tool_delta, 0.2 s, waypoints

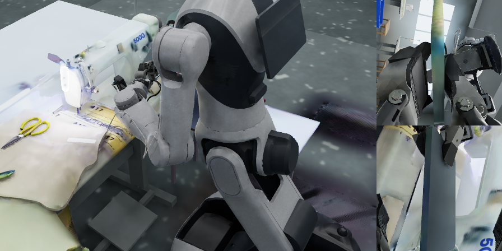R -78 858 1571, -62 49 -61, -67 -74 9, 102. L -140 911 1526, 25 -9 97, -30 -95 -1, 9. Camera 1353, 0 62 79, 100 0 0

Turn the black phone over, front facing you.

R500500500499500501501 L499502500499500452491
